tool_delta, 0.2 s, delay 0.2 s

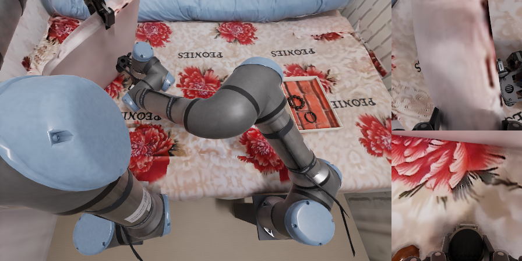R -311 714 570, -40 90 17, 38 0 92, 39. L -338 376 602, -31 92 25, 72 40 -58, 63. Camera 739, 2 91 41, 100 -2 0

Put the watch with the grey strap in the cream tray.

R494508462500500500461 L500503502499500500460
